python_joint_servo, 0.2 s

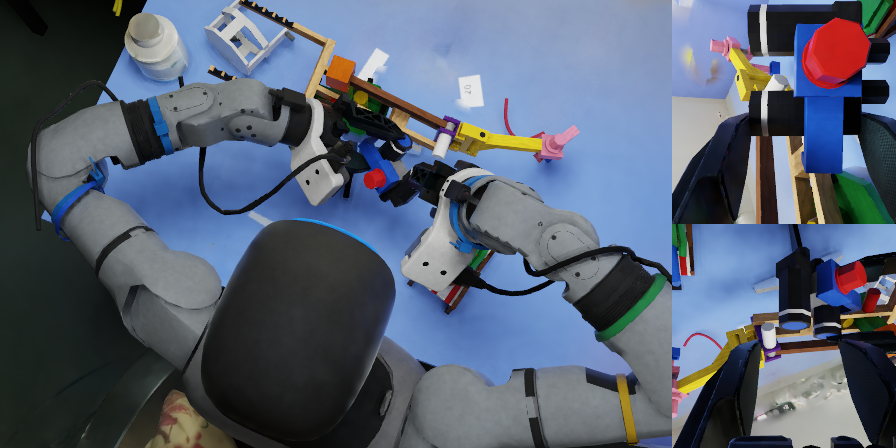R joints -104 -82 71 -37 8 -15 61, 221 -52 245, 30 36 -88, 1 93 38, 44. L joints -58 77 -57 -22 -7 -15 -31, 257 18 185, 22 -84 -50, -48 35 -80, 56. Camera -14 -32 1008, 20 8 -98, 36 -93 0
right.servo_j([-1.821, -1.438, 1.231, -0.642, 0.137, -0.259, 1.073])
right.gripper.move(0.044)
left.servo_j([-1.008, 1.336, -0.998, -0.388, -0.129, -0.267, -0.537])
left.gripper.move(0.056)

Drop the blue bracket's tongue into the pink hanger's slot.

right.servo_j([-1.809, -1.425, 1.235, -0.642, 0.118, -0.249, 1.064])
right.gripper.move(0.045)
left.servo_j([-1.008, 1.337, -0.998, -0.388, -0.129, -0.267, -0.537])
left.gripper.move(0.015)
